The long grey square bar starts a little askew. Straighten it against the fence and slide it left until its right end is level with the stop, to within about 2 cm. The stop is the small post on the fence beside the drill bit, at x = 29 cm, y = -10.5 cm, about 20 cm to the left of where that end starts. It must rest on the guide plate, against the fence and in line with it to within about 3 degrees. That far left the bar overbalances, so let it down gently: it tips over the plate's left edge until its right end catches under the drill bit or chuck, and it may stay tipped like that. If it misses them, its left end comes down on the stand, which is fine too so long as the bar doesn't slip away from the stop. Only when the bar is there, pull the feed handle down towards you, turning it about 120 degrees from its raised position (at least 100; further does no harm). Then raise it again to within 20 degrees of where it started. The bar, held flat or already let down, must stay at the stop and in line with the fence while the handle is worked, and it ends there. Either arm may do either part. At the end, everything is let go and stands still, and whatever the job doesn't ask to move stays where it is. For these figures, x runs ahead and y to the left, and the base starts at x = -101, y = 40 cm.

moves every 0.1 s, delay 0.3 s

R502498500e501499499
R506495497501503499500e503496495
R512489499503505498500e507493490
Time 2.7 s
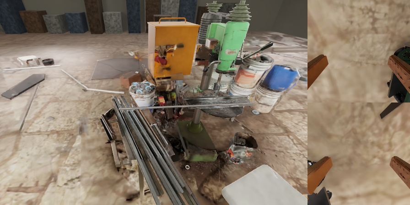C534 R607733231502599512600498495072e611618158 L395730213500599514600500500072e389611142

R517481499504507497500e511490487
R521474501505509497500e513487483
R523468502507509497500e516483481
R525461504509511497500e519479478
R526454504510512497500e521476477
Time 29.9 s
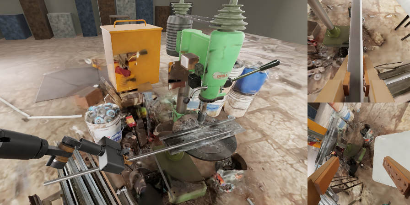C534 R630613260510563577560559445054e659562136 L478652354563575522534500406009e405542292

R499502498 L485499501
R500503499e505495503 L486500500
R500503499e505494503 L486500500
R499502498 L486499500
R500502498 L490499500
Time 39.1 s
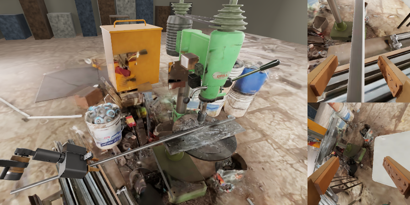C534 R630613260510563577560558445054e665557141 L439659354568569527538499407047e376550288

R500502499
R500503498
R499503498
R500503498
R500502498
R500502498
R500503498
R499503499 L495493499e496493499
R499502499 L483475497500500501500e487474496
R499502498 L473454494e476453491
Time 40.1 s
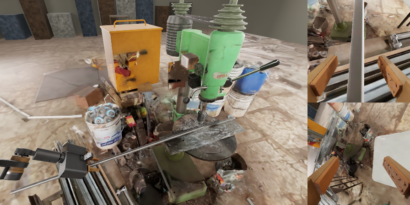C534 R630613260510563577560558445054e665557141 L439659354568569527537500407047e375548287

R500502498 L471439489e469442483
R500503498 L477436484e468442477
R500503498 L486443484e473452476
R500502498 L493462489501499498500e483470483
R500502498 L497483497e493488493
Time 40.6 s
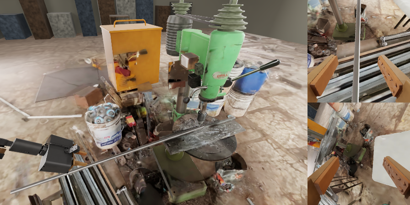C534 R630613260510563577560558445054e665557141 L429639349567569527537500407047e367531283

R500503498 L499497500
R500503498
R500502499
R500502499
R499502498
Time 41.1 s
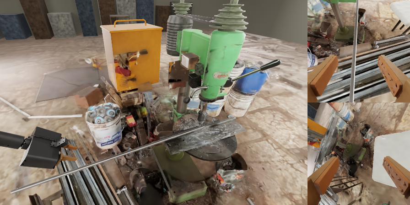C534 R630613260510563577560558445054e666557141 L426626345568568528538500407047e360519277

R500503498
R500503498
R500502498
R500502498
R499503498
R500503498
R500502498
R500502498
R501504498e502497501
R504506500499499499500e507494506
R508508503498498497500e514492513
R513509506498498495500e521490521
R517509510498497494500e526485529
R521508515499497493500e529480536
R526506522500496491500e531477543
R530502529501496490500e529474550
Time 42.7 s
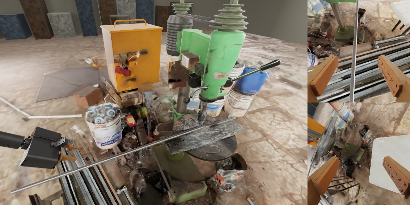C534 R634615263511563577565554446054e673553149 L426626345568568528538500407047e360519277

R532495537503497489500e527471556
R530488547504496489500e523468562
R526480556506495490500e517464566
R522471563508496490500e510462569
R514463568510496491500e503462570
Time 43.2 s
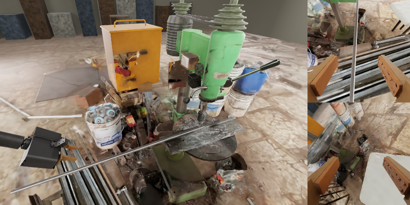C534 R649615279517558580576544452054e687539174 L426626345568568528538500407047e360519277

R502455574512494492500e495461570
R491450575513494494500e487463569
R480444575514494496500e480463567
R468442571514493498500e475466561
R459443565513492499500e471469555
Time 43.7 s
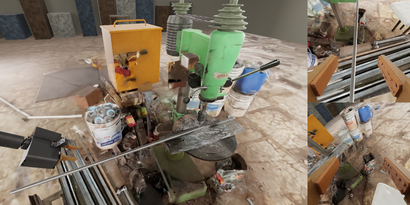C534 R656595316518539590586539467054e689519210 L426626345568568528538500407047e360519277

R453445558512492500500e468472549
R449448549512492502500e467476543
R449453540511492503500e468479537
R454462531508494503500e471483529
R460470523506495502500e476488523
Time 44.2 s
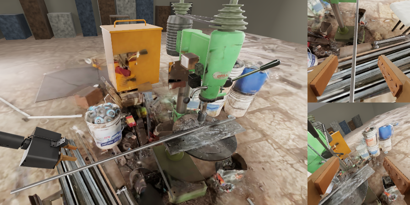C534 R638565349507516598590543487054e677503238 L426626345568568528538500407047e360519277

R470479515505496502500e482492516
R484489508503498502500e490496509
R495498503e497499503
R501502501
R502503501
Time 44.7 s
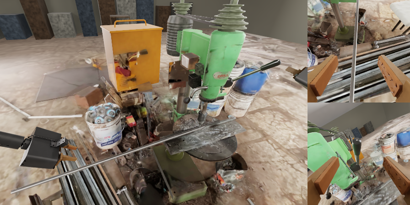C534 R614544364495500600588548505054e663494252 L426626345568568528538500407047e360519277

R502503501
R502503500
R501503500
R502503501
R502503501
R501503500
R502503500
R502503500
R502503501
R502503501
R502503500
R502503508e498501503
R502504527499500499500e491503514
R501504545e483506524
R499503552e478509529
R499502548e479510527
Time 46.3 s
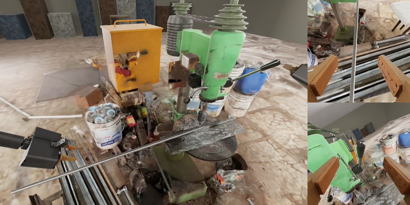C534 R614543366495499600587548505054e661494253 L426626345568568528538500407047e360519277

R499502532500501501500e486508519
R501502512e494504508
R502503502
R502503500
R502503500
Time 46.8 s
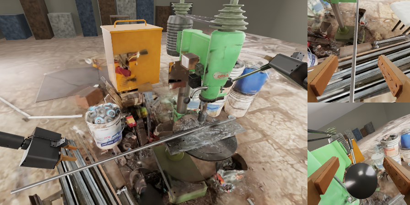C534 R613543389495499600588548505054e652497265 L426626345568568528538500407047e360519277

R502502501
R502502501
R502503500
R502503500
R502503500
R502503500
R502503501
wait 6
R500500500500500500495
R500500500500500500495
R500500500500500500493
R500500500500500500493
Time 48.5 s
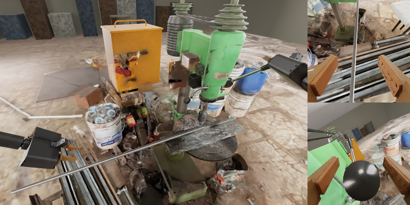C535 R611546382495499600588548505052e650500259 L425628339568568528538500407047e358521271

R500500500500500500493
R500500500500500500493
R500500500500500500493
R500500500500500500493
R500500500500500500493
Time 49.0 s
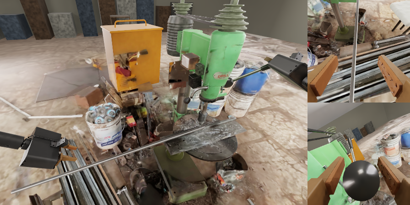C535 R611546382495499600588548505039e650500259 L425628339568568528538500407047e358521271

R500500500500500500493
R500500500500500500493
R500499500500500500493
R500500500500500500493
R500500499500500500495
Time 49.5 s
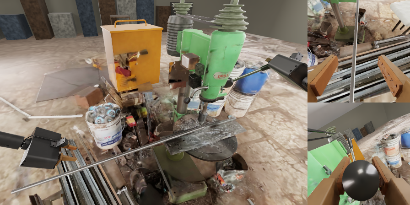C535 R611546382495499600588548505024e650500259 L425628339568568528538500407047e358521271

R500499500500500500495
R501504496500501503506
R502510492500503507500
R503511492500503508500
R503511492499502508500
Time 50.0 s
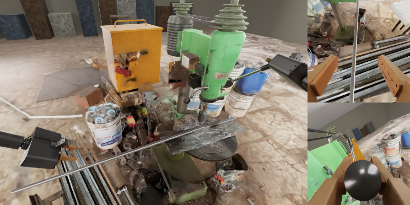C535 R611546382495499600587549505023e650500259 L425628339568568528538500407047e358521271

R502509493499502507500
R501510493499502508500
R502512492499503510500
R502512492500503510500
R501511493500502508500
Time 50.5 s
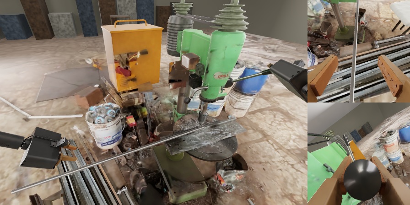C535 R612551378500499600580559501022e652503260 L425628339568568528538500407047e358521271

R501511494499502509500
R502512494499503511500
R502513493500503512500
R501509496500501507500
R501509497500501508500
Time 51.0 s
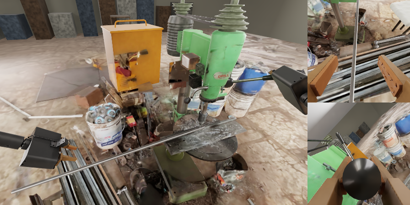C535 R612557374504500600569573497022e653507261 L425628339568568528538500407047e358521271

R501512495500503513500
R502512495500503512500
R502512495501503512500
R501514495501503514500
R501512496500502512500
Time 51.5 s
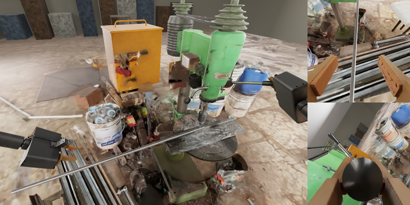C535 R612562372508501600554584495022e654512263 L425628339568568528538500407047e358521271

R502511497501503512500
R501513497501503514500
R500511497501502512500
R501511498501502512500
R501513498501501514500
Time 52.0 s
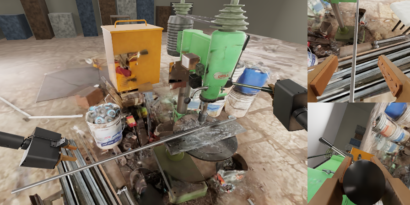C535 R613568370512502599533594494022e655518265 L425628339568568528538500407047e358521271

R500511497501501511500
R501511498501501512500
R500514498502501515500
R501511499501501512500
R500511499501500512500
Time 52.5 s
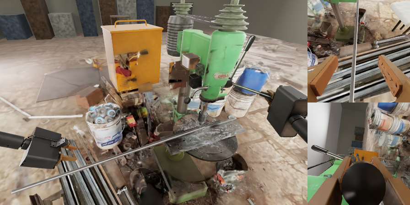C535 R613574369514503599514599495022e656523267 L425628339568568528538500407047e358521271

R500513499502501515500
R501511499501501511500
R500511500501501511500
R500513500502501515500
R500511500501501512500
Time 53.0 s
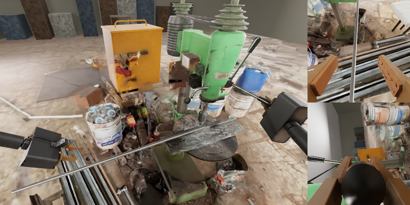C535 R612580368514504599488599498023e657530268 L425628339568568528538500407047e358521271

R500511501501501511500
R499513501502501514500
R499511501501501512500
R499511502501501511500
R499513502501501513500
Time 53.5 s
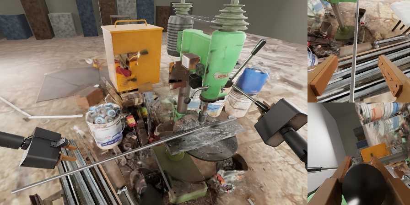C535 R612587368514505599465594500022e657536269 L425628339568568528538500407047e358521271

R499513501501501512500
R499512502501501511500
R498514504501501512500
R498514504501501512500
R499509502501500508500
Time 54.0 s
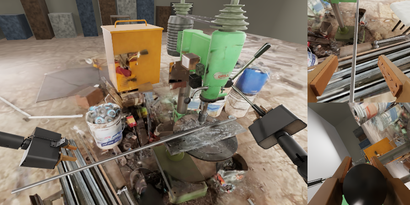C535 R612593370515506599446584503022e657542269 L425628339568568528538500407047e358521271

R499508502501500507500
R499511504501501510500
R498513505501501511500
R498511504501501509500e493504505
R498510505501501508500e491502506
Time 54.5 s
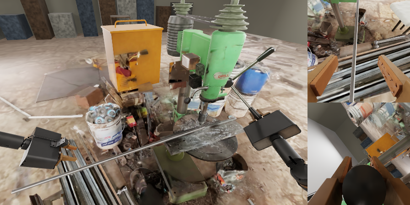C535 R611599371514507599432573505022e655547270 L425628339568568528538500407047e358521271

R497511506501501508500
R497512506500501508500
R497512507500500508500
R498509505501500507500
R498509506501501506500e491501506
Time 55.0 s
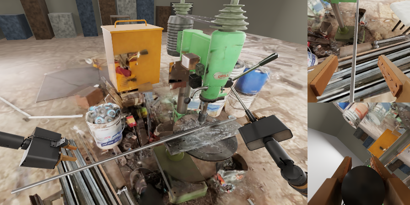C535 R610605374515508599421561507022e652551273 L425628339568568528538500407047e358521271

R497510508500501507500e488501507
R496509509500500507500
R497510508501501507500
R497511508501501506500
R497510507500501506500
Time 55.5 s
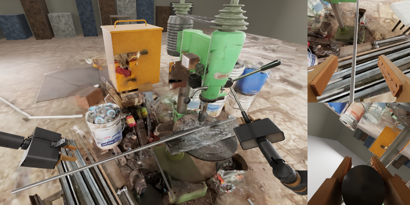C535 R608611378514509599414551508023e648554275 L425628339568568528538500407047e358521271

R497508508500501506500e489500506
R496508510500500506500e487499507
R495507511500500505500
R496508510501501504500
R496508510501501505500
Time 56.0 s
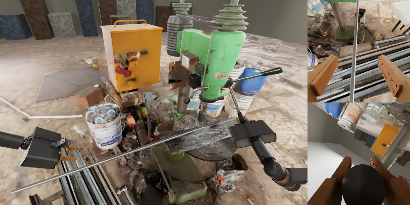C534 R608614390515510598409541509023e645555284 L426626345568568528538500407047e360519277

R496508510500500505500
R497508510500500505500e488501505
R498506507500501503500e488499505
R496503507500500502500
R497504508500500503500
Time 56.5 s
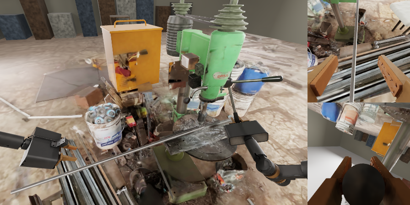C534 R606618395514511598406533510023e640559286 L426626345568568528538500407047e360519277

R498503508
R498503508500500502500
R498503507500500502500
R497502505500501502500e491499504
R498502505e491498504
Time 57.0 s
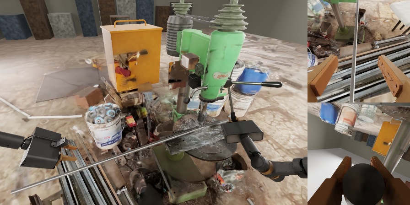C534 R605621399514512598404528510023e635560287 L426626345568568528538500407047e360519277

R498501505500500501500
R498501504500500501500
R499501504500500501500
R499502504
R499502503500500501500
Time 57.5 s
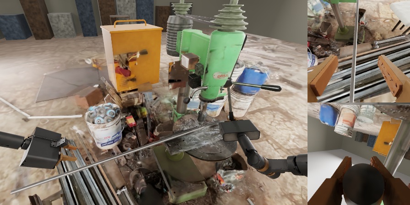C534 R604622402515513598404525511023e632561288 L426626345568568528538500407047e360519277

R499501503
R499500503500500501500
R499501502
R499501502
R499501502
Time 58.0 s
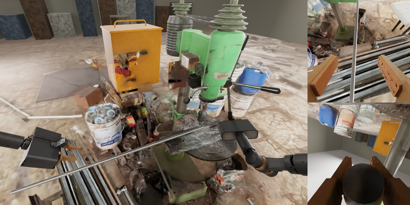C534 R604623404515514598403523511023e630562289 L426626345568568528538500407047e360519277

R499501502500500501500
R499501502
R500500502e494497502
R499500502e494497502
R498500502501500501500
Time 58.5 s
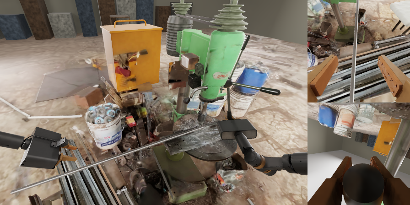C534 R603624405515514598403522511022e629562289 L426626345568568528538500407047e360519277

R499501502
R499501502
R500500502
R500500501
hold
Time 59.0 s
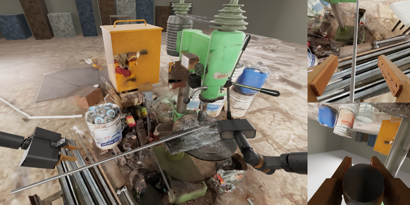C534 R603624406515513598403521512022e628562290 L426626345568568528538500407047e360519277

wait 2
R501498495499500499500
R503495489499499497500
R504494488500499497500
R504495488500500496500
R504495488500500496500
